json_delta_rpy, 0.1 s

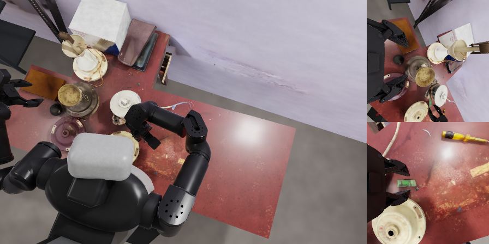R 263 45 26, 0 1 -100, -91 41 0, 48. L 269 546 229, 48 -28 -83, -50 -87 1, 92. Camera 135 -220 1307, 20 7 -98, 33 -95 0

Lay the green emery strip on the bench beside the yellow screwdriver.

{"right": {"position": {"x": 0.1, "y": 0.0, "z": -1.7}, "rotation": {"roll": -0.1, "pitch": -0.1, "yaw": 0.1}}}
